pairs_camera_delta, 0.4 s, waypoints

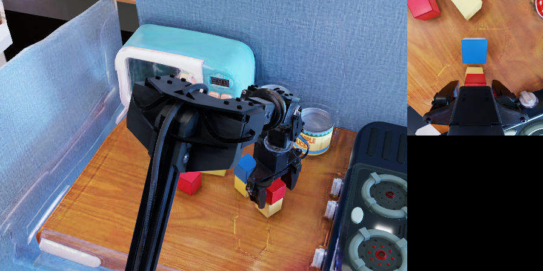R 104 81 819, 0 73 69, 79 -42 45, 51. Camera 672, 0 -72 -69

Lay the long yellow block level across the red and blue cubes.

position x=-26 y=-45 z=-7 rotation rx=+0.0 ry=-7.3 rz=-6.6 grip=-5
